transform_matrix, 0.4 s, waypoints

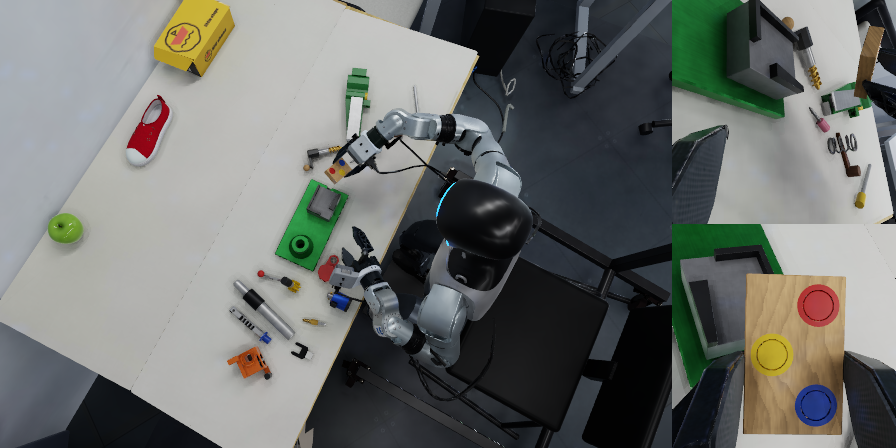R 331 -86 113, 41 72 -56, 91 -32 26, 40. L 227 68 110, 77 -56 -31, -3 -51 86, 80. Camera 156 274 1159, 11 -21 -97, -88 -47 0
right matrix: -0.012 0.910 0.415 0.331 0.617 -0.320 0.719 -0.086 0.787 0.265 -0.557 0.113; gripper: 0.040
left matrix: 0.641 -0.032 0.767 0.227 0.648 -0.512 -0.563 0.068 0.411 0.858 -0.308 0.110; gripper: 0.080

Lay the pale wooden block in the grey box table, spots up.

right matrix: -0.031 0.982 0.188 0.339 0.768 -0.097 0.633 -0.054 0.640 0.164 -0.751 0.099; gripper: 0.000
left matrix: 0.641 -0.032 0.767 0.227 0.649 -0.511 -0.564 0.068 0.410 0.859 -0.307 0.110
